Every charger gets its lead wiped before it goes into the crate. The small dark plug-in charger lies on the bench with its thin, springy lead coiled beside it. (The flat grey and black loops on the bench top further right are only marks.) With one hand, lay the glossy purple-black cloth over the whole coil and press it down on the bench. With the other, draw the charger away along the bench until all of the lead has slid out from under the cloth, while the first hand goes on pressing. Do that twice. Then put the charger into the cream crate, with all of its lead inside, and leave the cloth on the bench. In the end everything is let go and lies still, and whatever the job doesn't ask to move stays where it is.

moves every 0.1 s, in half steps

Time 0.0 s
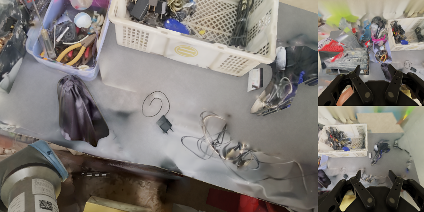C574 R619604286512588546597500475088 L427603331511588546597501476087

R485512501499510504500 L510510495498496499500
R470526501498522508500 L518520491496494499500
R447548501497538516500 L532536485492490499500
R434560503496548520500 L538544481490488499500
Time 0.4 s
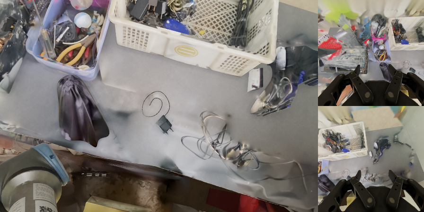C574 R615608286514589544593504464088 L430606330510589545598500479087

R418572505496558524500 L552558475485482499500
R412576505494564525500 L558566471484480499500
R408580504495566528500 L565574469484478499500
R408580504493566527500 L566576467484478497500
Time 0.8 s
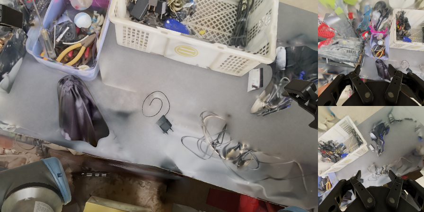C574 R597623287514593534566517427088 L442619324505593536600497493087

R410580504494566525500 L568578467484476497500
R408580505494566525500 L568576467482476498500
R408580505494566525500 L568576467482476498500
R408580505493566527500 L568576467482478498500
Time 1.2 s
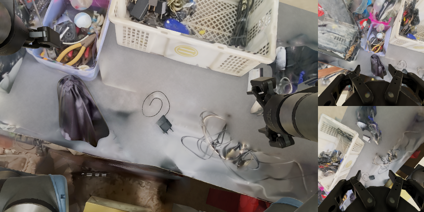C574 R580638287511596525527521406088 L454633318502597526600496509087

R408580504493566527500 L568578466482478498500
R408580505495566528500 L568578466482478498500
R408580505496564526500 L568576467484476499500
R408580505494564525500 L568576467484476499500
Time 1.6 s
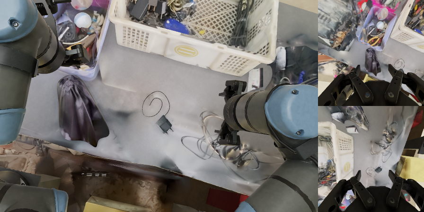C574 R563652288503598519483519403088 L466647312500599515597497524087

R410580504494562525500 L557584473484478499500
R412580505494560523500 L549592474484480499500
R423598504494560523500 L528594484486482498500
R432618503494562525500 L518592489486482498500
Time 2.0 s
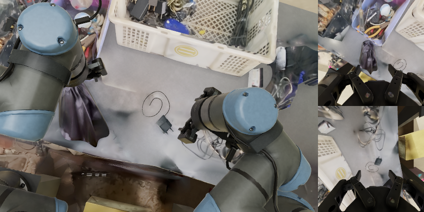C574 R548669289494599516445510417088 L474663308499600505593499536087

R460626501494554523500 L505580497490486499500
R481620500496544518500 L503568499492490499500
R498592499496528511500 L500548500496494499500
R500568500498520508500 L500536500496494499500
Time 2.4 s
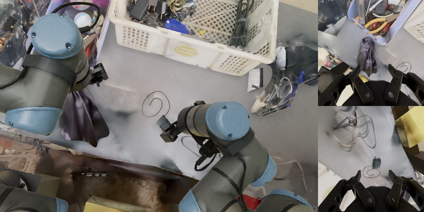C574 R544688289487598516425501434088 L475674308500600501591500542087

R500532500499508504500 L500520500
R500514500 L500508500
L501502498
hold
hold
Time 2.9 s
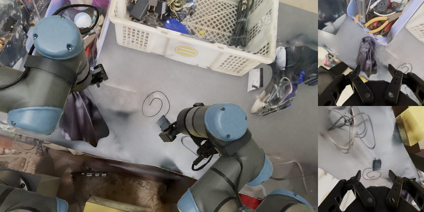C574 R544691289487598516423500436088 L475676308500600500590500543087

R494518494500504500476 L486518491500494500467
R485536489500508500476 L474536483500488500467
R480554489500510500477 L468556481500484500468
R481558494500506500491 L472562482500486500486
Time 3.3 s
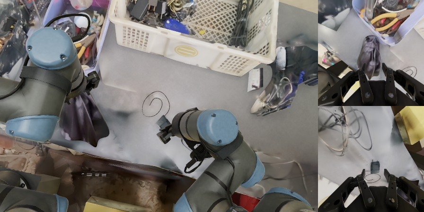C574 R541698288487598516421500439063 L471683305500600500587500549054

R489552501 L484562491500492500500
R492542504 L493558496
R496532507 L500546500
R496528505 L498536499
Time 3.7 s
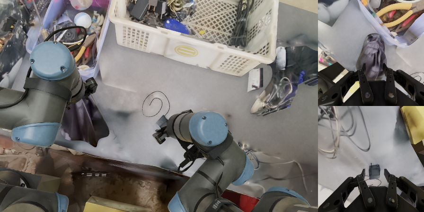C574 R540705288487598516420500439064 L469693304500600500586500551055

R499516502 L500518500
R502506501 L500508500
hold
hold
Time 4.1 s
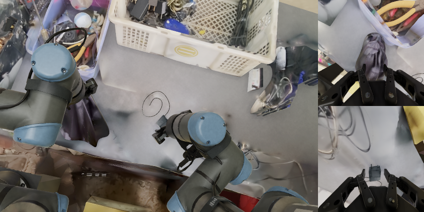C574 R540707288487598516420500439064 L469694305500600500586500552055

hold
hold
hold
R500500500500500500460 L501502498498500499460
R500500500500500500460 L501500498498500499460
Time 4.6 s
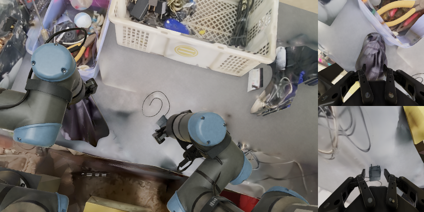C574 R540707289487598516420500439056 L469694304500600500586500552046

R500502500500500500460 L501500498498500499460
R499504502500500500460 L498500499500500500463
R499502502500500500463 L498500499500500500468
R500502500500500500463 L500500500500500500468
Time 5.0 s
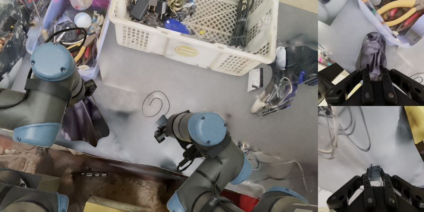C574 R540707289487598517420500439037 L469694304500600500586500552031

R501502498499500497463 L500500500500500500468
R500506500
hold
hold
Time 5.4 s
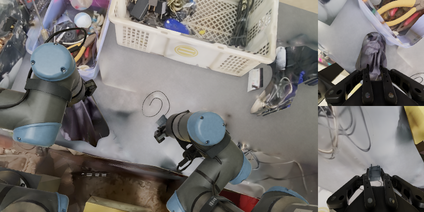C574 R540707289488598517420500439038 L469694304500600500586500552031

R500500500
hold
R500498500
hold
hold
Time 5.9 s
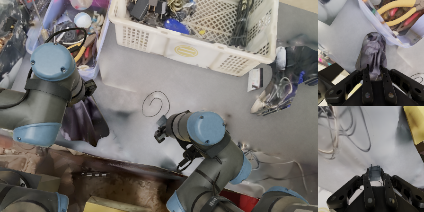C574 R540707289488598516420500439037 L469694304500600500586500552031

hold
hold
hold
R503498503502490501490 L503476497
R506498506500480500490 L504452493
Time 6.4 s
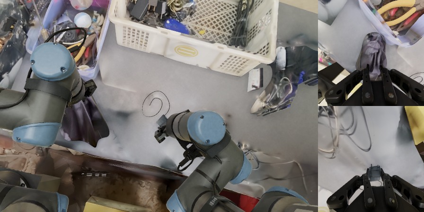C574 R540707289488598516421501438037 L469693304500600499586500552031

R510498509499468502490 L508420490500498500490
R511500510499466502490 L508408488500494500490
R511500510500464500490 L516408489500472500478
R511498512500464500490 L523418489498452499481
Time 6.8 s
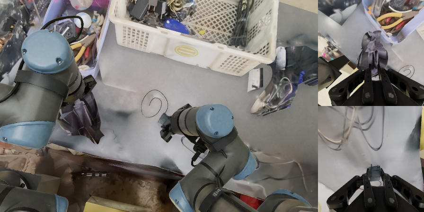C574 R542706291484598513438500422037 L471677301500600499580500560019

R511498510500464500490 L542432493496434501481
R513498511500464500490 L556442495496432501481
R515498511500464500490 L570464500497436501490
R521498513500466500490 L571480502498442499490
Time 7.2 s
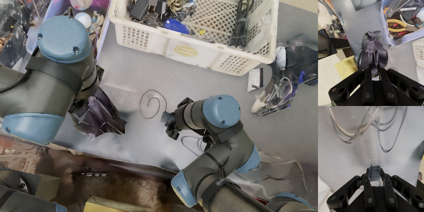C574 R544705293481598510455500411037 L480668301501600497552502585019

R523500507500468500490 L562492504498446499490
R523500506498470499490 L551496504496444499490
R521500501498472499490 L551498504496434501490
R522500497499474502490 L559500505496424501490
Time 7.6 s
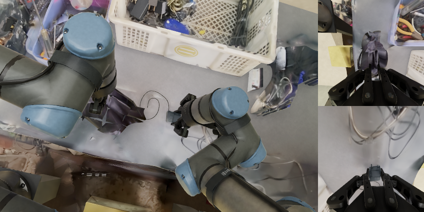C574 R549705294480598505475500403037 L491667301502600495512505599019

R527500490500482500490 L563498506496422501490
R534500486500490500490 L561500505496424499490
R539504483 L561498505496434499490
R539510483 L564500504498440499490
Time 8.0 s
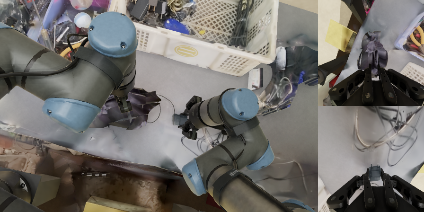C574 R554705293480598504481500402037 L501667302505600493470508595019

R524508491 L576498506497436501490
R510504495 L586500507496428501490
L580500507496434501490
L568500505496446499490
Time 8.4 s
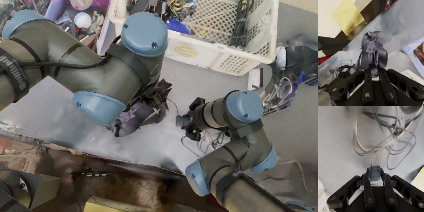C574 R557706291479598504481500402037 L516667303507600493431510572019

L566500505498460499490
L574502505498468499490
L565528502500480500490
L548552501500484500490
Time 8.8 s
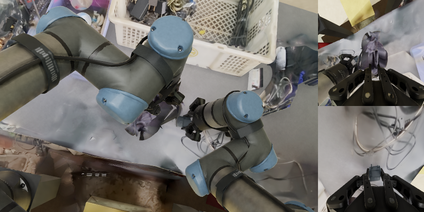C574 R557706291479598504481500402037 L528670303509599494419510557019

L535574495500492500490
L532578492
L522578490
L515574494
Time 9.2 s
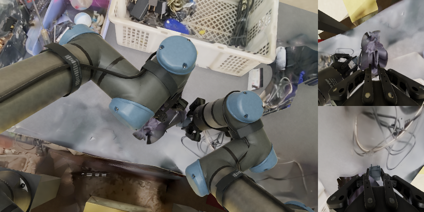C574 R557706291479598504481500402037 L533684302508599494417510555018

L505558497
L505542497
R496498501 L504520499
R496498501 L504508499
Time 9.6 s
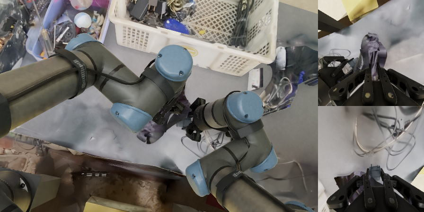C574 R557706291480598504481500402037 L533691302508599494417510555018

R496498501 L504500499
L504500499
L504500499
L504500499
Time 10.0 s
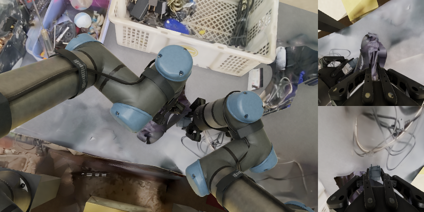C574 R557706291480598504481500402037 L533691302508599494417510555018

L504500499
L504500499
L504500499
L504502499
L504502499
L504502499
hold
hold
hold
L503502499
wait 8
R517498493
R537498485
R570500473500504500490
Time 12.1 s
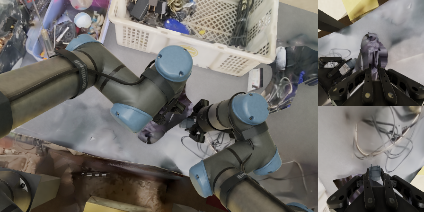C574 R562706290479598504481500402037 L534691302509599494417510555018

R587502467 L501504498
R605502461500508500490 L501504498
R613500457500506500490 L501504498
R621500453500508500490 L499504497
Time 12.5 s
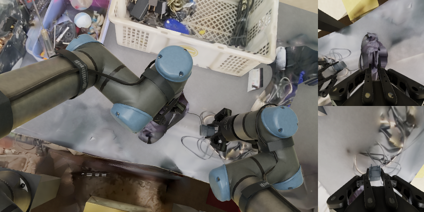C574 R578706284479598505477500403037 L534691302509599494417511555018

R622500454500506500490 L499504497
R622500454498506499490 L499504497
R621500453498506499490 L499504497
R621500453500508500490 L499504497
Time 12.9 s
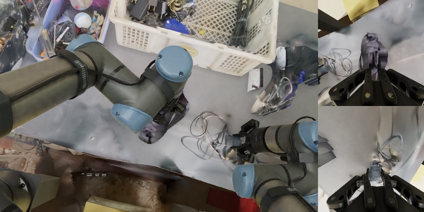C574 R603706274480598505473500404037 L534692302509599494417511555018

R622500456500508500490 L499504497
R622500456500506500490 L499504497
R622500456500506500490 L499504497
R620500455500506500490 L499504497
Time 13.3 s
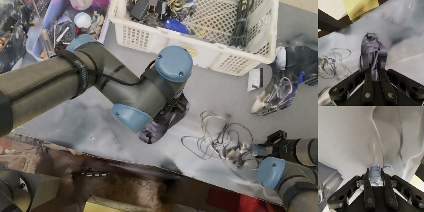C574 R625706266480598507469500405037 L534692302509599494417511555018

R617500456499508502490 L498504499
R604500460499506502490 L498504499
R592500465 L498504499
R567500476500504500490 L497504497
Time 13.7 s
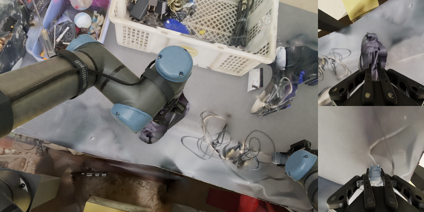C574 R643706259480598508466500406037 L534692302509599494417511555018

R552502483 L497504497
R526502492 L497504497
R512502496 L496504499
L496504499
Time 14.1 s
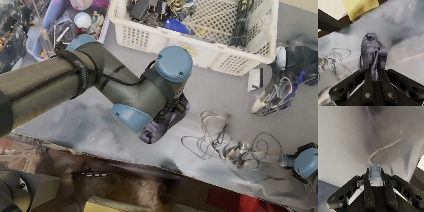C574 R648706257480598508465500406037 L534692302509599494417511555018

L497504497
L497504497
L497504497
L497504497
L497504497
L497504497
L497504497
L497504497
L497504497
L497504497
L497504497
L497504497
L497504497
L497504497
L497504497
L497504497
L497504497
L497504497
L499504497
L499504497
L497504497
L496502499
L496502499
L497504497
L499504497
L499504497
L499504497
L499504497
L497504497
L496504499
R476498509 L494478498
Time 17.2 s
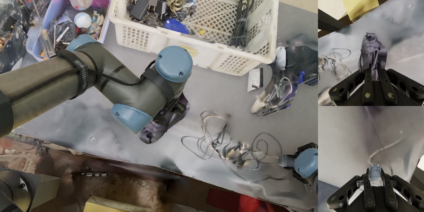C574 R648706257480598508465500406037 L534692302509599494417511555018

R452496518 L490454499
R412494532 L487418502
R389492542 L487400508
R366494551500496500490 L489406507
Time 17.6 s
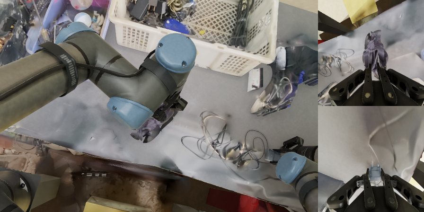C574 R632705263480598507465500406037 L532678302508599494417511555018

R358498554500494500490 L490426505
R352500554500492500490 L490460505
R354500553500492500490 L489478507
R354498553500490500490 L487490508
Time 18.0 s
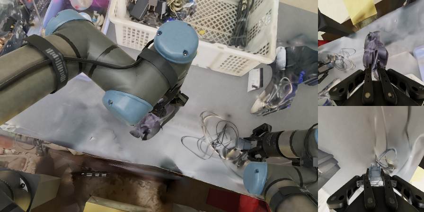C574 R606705273479598506469499405037 L530671303509599494417511555018

R354500553500490500490 L485490506
R354500553500492500490 L485492506
R354502553500492500490 L488494504
R354500555500492500490 L485492506
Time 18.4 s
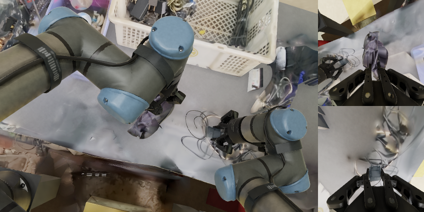C574 R579705283479598505475499403037 L528669304509599494417511555018

R352500554502492501490 L485492506
R359498552500492500490 L485492506
R366500551500492500490 L485494506
R394500541500494500490 L485492506
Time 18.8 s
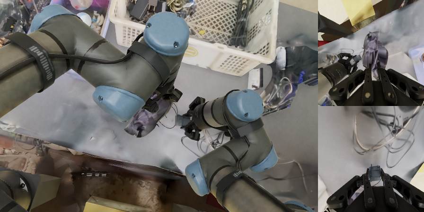C574 R556705292479598504479499402037 L526668305509599494417511555018

R417502529 L485492506
R459498516500498500490 L508498496
R484498505 L527506490
R529500488500498500490 L535532488
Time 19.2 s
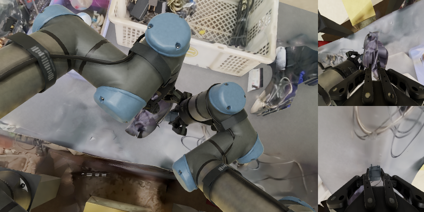C574 R547705295479598503481499402037 L527668304509599494417511555018

R553500480 L528554492
R563504476 L524574491
R551506479 L527578488
R527506488 L521576492
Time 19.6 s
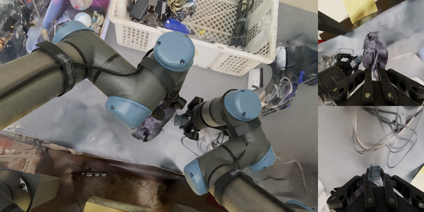C574 R556706292479598503481499402037 L532681302509599494417511555018

R512500496 L515572494
L505556497
L503544497
L499524496
